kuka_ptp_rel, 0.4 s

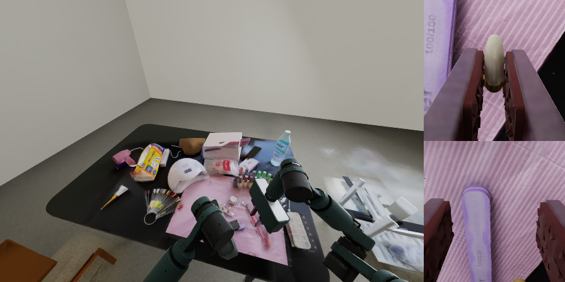R joints 144 -91 40 102 51 -120 -27, 408 -168 90, -3 17 -99, -98 -20 0, 32. L joints -86 -133 156 -93 24 108 18, 363 -64 51, 10 -31 -95, -95 -30 0, 7. Base. Camera 156 0 654, 79 -1 -61, -1 -100 0

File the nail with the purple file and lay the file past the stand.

R: PTP_REL {A1 -1.21, A2 -2.58, A3 -4.58, A4 -7.45, A5 -3.86, A6 7.35, A7 -2.00}
R: GRIP(31.6)
L: PTP_REL {A1 3.44, A2 4.71, A3 -0.87, A4 -17.58, A5 1.36, A6 -1.47, A7 4.77}
L: GRIP(0.0)
